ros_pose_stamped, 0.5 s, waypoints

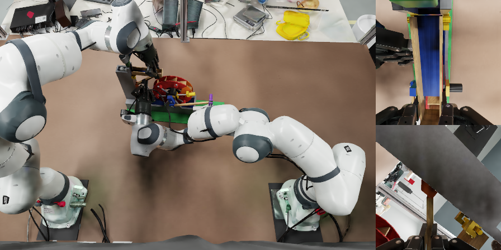R 473 188 211, 99 2 15, -13 64 76, 9. L 479 123 272, -3 -23 -97, 100 -8 -1, 31. Camera -186 -5 1092, 45 -1 -90, 1 -100 2
right_pose: {position: {x: 0.4733, y: 0.1876, z: 0.2111}, orientation: {x: 0.269, y: 0.593, z: 0.325, w: 0.686}}
right_gripper: {position: 0.0093}
left_pose: {position: {x: 0.4792, y: 0.1232, z: 0.2717}, orientation: {x: 0.730, y: 0.673, z: -0.090, w: 0.074}}
left_gripper: {position: 0.0305}

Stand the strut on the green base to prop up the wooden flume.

right_pose: {position: {x: 0.4732, y: 0.1876, z: 0.2111}, orientation: {x: 0.269, y: 0.593, z: 0.325, w: 0.686}}
right_gripper: {position: 0.0000}
left_pose: {position: {x: 0.4799, y: 0.1232, z: 0.2707}, orientation: {x: 0.730, y: 0.674, z: -0.088, w: 0.071}}
left_gripper: {position: 0.0000}
